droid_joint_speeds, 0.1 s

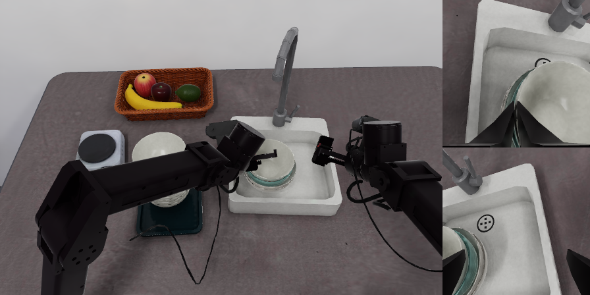R joints 4 68 47 -20 -3 22, 351 -273 158, 73 10 -68, -16 -94 -31, 91. L joints -50 115 87 -17 -20 -43, 392 -66 113, 67 -28 -69, -9 -95 30, 3. Camera -116 4 781, 63 -2 -78, -3 -100 -1

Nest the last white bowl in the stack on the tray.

[0.00, 0.00, 0.00, 0.00, 0.00, 0.00, 0.00, -0.03, -0.11, 0.20, -0.35, -0.05, -0.04, 1.00]
